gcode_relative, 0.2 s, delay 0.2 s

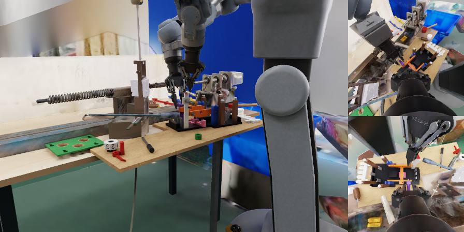R 382 -16 84, -22 15 -96, 57 82 0, 27. L 320 22 156, 21 -40 -89, -97 -22 -13, 0. Camera -71 926 307, 44 -86 -25, -89 -45 0

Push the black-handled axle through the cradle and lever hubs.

T1 G91 G1 X0.5 Y0.0 Z0.0 A0.0 B0.0 C0.0 S27.3
T2 G91 G1 X3.5 Y24.4 Z12.7 A-3.6 B0.1 C2.5 S34.0
